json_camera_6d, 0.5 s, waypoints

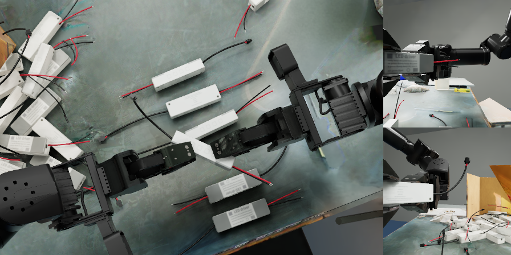R 45 37 821, -94 33 -6, 1 19 98, 31. L -9 41 820, 94 -33 7, -1 20 98, 31. Camera 975, 0 -20 -98
{"right": {"position": [0.045, 0.037, 0.821], "rotation": [-0.340, -0.922, 0.183, 0.006, 0.193, 0.981], "gripper": 0.031}, "left": {"position": [-0.009, 0.041, 0.820], "rotation": [0.343, 0.921, -0.185, -0.005, 0.199, 0.980], "gripper": 0.031}}

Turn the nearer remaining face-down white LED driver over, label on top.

{"right": {"position": [0.066, 0.029, 0.823], "rotation": [-0.370, -0.922, 0.114, -0.005, 0.125, 0.992], "gripper": 0.047}, "left": {"position": [-0.008, 0.041, 0.820], "rotation": [0.369, 0.895, -0.249, -0.006, 0.270, 0.963], "gripper": 0.000}}
